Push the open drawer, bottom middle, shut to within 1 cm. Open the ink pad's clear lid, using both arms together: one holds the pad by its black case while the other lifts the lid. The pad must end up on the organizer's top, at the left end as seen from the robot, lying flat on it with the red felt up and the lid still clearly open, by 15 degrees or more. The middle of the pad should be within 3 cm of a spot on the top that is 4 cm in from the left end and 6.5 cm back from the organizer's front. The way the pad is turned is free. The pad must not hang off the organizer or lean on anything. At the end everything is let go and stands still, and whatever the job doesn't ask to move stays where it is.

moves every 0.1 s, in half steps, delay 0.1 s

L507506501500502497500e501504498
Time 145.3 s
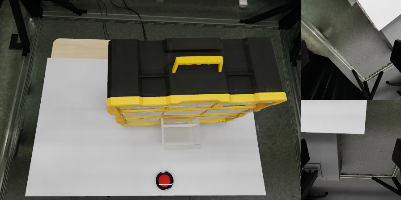C574 R593608225498600501600502503086e633581202 L389608242501600497576498435086e359580209

L527522498496510492500e507516495
L554540500497520485500e513530493
L580558500497526475500e518544487
L601570496498532468500e523554480
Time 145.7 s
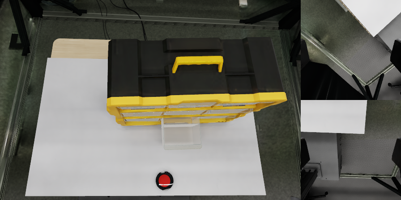C574 R593608225498600501600502503086e632581203 L397614244510599497568491427086e361584208

L620574491499536463500e528562474
L634576487501536457500e535566466
L640574482505536453500e537572458
L644570477509532451500e538572449
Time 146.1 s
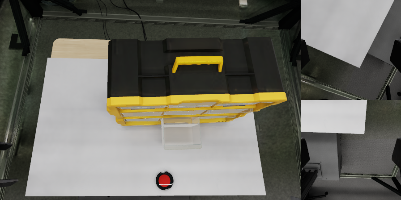C574 R593608225498600501600502503086e632581203 L428631243541591492536476410086e368599200

L642560476513528452500e539570442
L634550477516522451500e542564439
L626542478519516454500e541560433
L614536479520510459500e539552432
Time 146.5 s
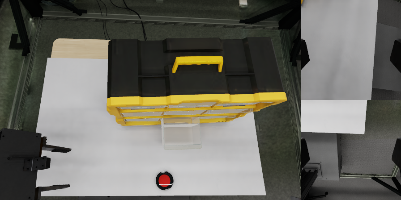C574 R593608225498600501600502503086e632581203 L454640240567574494513480403086e376611190

L599528482520506462500e538544433
L581524485518502468500e534536435
L566520489516498474500e529528441
L549514490515496481500e523520452
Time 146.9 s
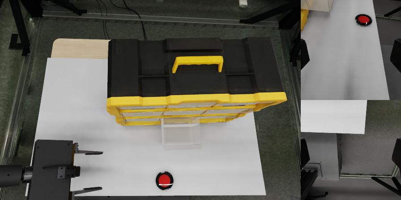C574 R593608225498600501600502503086e632581203 L475646238585553503506496400086e384620176

L535510492510496488500e517514463
L519508492503498493500e511508480
L509504492e505502491
L503502493
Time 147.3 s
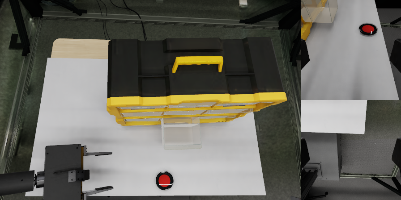C574 R593608225498600501600502503086e632581203 L479647238588547508509501400086e386622170

L502502494
L502502494
L504502495
L503502497
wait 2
R497502503e499500502
R488510508501504496500e492500507
R476522517503510493500e483502512
R466532524505514491500e473504517
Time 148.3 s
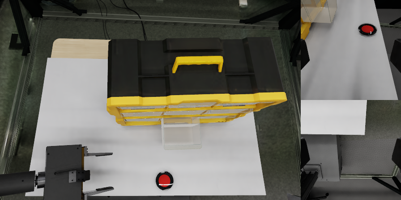C574 R591610227501600502600499499086e630581204 L479648238588547508509500400086e387623170

R455540528507516488500e467502522
R447548531513516484500e459502526
R438554535515514484500e450504527
R431556535520512485500e446506526
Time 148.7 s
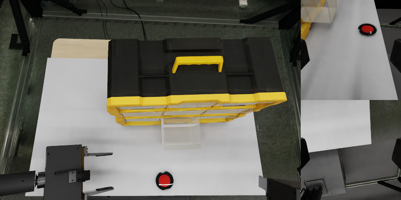C574 R581619233511599509599490487086e623582208 L479648238588547508509500400086e387623170

R425558532524510486500e442506525
R416558528527504491500e437508521
R411556521529500495500e437510518
R409554514528496497500e436508516
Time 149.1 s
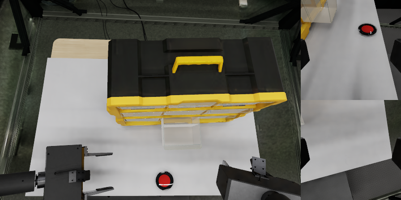C574 R562633241520593529596486477086e609583213 L479648238588547508509500400086e387623170

R408548509530492501500e436508513
R409542499527488504500e440508508
R414536492523486506500e445508505
R423532487519486508500e452508502
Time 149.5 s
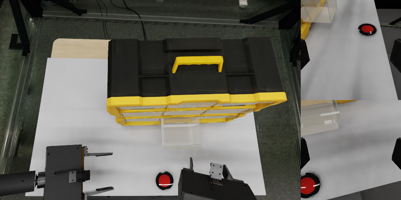C574 R542642241515586549598493482086e597585215 L479648238588547508509500400086e387623170

R437526486514488508500e463506501
R454518487511492506500e472504500
R473510489506494502500e482502501
R491504495e494500501
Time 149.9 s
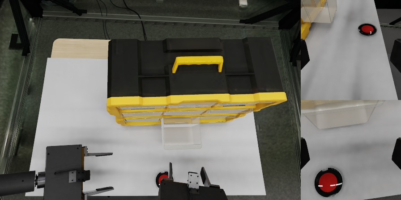C574 R532646238508582557599498489086e591586216 L479648238588547508509500400086e387623170

hold
hold
hold
hold
R499510507502498501460
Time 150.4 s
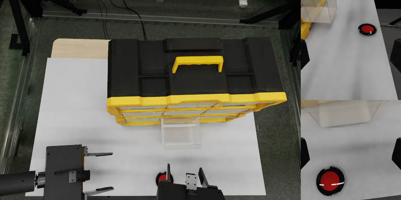C574 R532646238508582557599498489086e590587215 L479648238588547508509500400086e387623170

R500520513504494501460
R499524514506492499472e519534477
R499524514506492499485e521542471
R500524513504492501494
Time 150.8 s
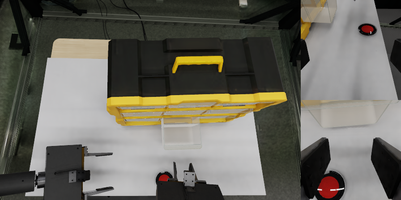C574 R531651241504580560600500495038e593590213 L479648238588547508509500400086e387623170

R502524514506492499500
R501516511504496498500e512524482
R500512513503496500500e513528477
R498514519506496502500
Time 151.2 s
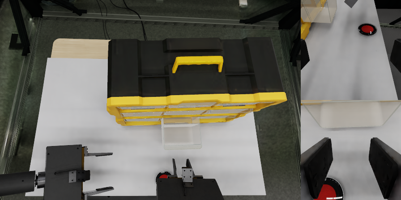C574 R531655244501578563600499500036e596594210 L479648238588547508509500400086e387623170

R500514523507494501500
R500516523507494498500
R501516524508496499500
R499514520507496501500e511514486
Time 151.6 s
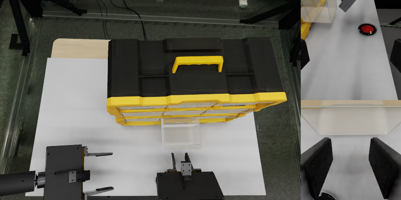C574 R531658249498574568600499503036e598596208 L479648238588547508509500400086e387623170

R500506523507498501500e508514486
R499502527507498501500
R499500527507498501500
R500500528508500499500
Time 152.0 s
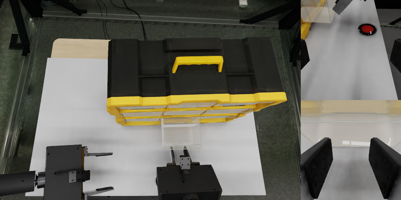C574 R530659254497570571600500505036e599597207 L479648238588547508509500400086e387623170

R500500528508500499500
R499498527507500501500
R499498520
R499498520506500499500
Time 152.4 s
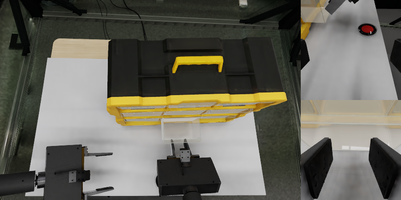C574 R531660260497567574600499504036e599597207 L479648238588547508509500400086e387623170

R500500526507500501500
R499500527509500502500
R499498527510500500500
R499498527508500499500
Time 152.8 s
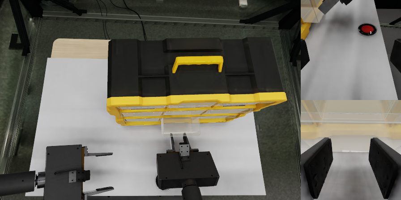C574 R531659265497562579600499504036e599596208 L479648238588547508509500400086e387623170

R497500529507500501500
R499500520
R500500516
R499500517e498504496
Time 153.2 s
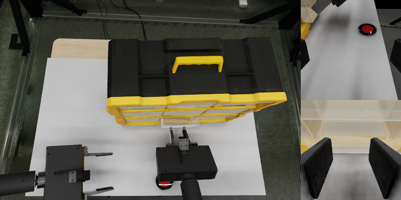C574 R530659270497559581600499505036e598596208 L479648238588547508509500400086e387623170

R500498516e498506496
R500498513
R500500510
R499500507
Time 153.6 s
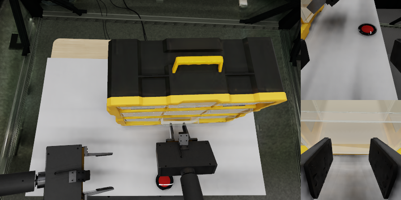C574 R530659273497559581600499504036e598596208 L479648238588547508509500400086e387623170

hold
hold
R502472468491500498540
R503444436483500499540
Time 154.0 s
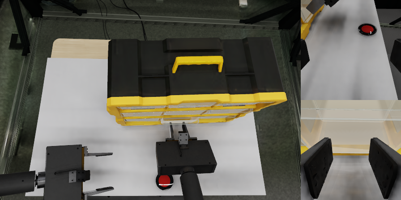C574 R530657270497561579600499505059e598595209 L479648238588547508509500400086e387623170

R504434421472502500525
R505430420466502498508
R505426420463500498500e488496506
R504430416463500498500e474506500
